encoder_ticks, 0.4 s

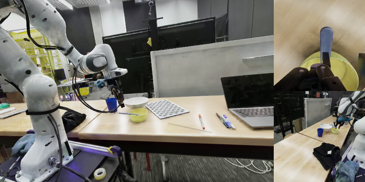R joints -27 -27 -8 -167 -13 148 21, 300 -207 111, 9 -13 -99, 72 70 -3, 38. Camera -380 -594 367, 90 37 -23, 35 -93 -12
1739,1738,1957,145,1900,3737,2286,38

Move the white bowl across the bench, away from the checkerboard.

1770,2008,2142,472,1830,3526,2527,38
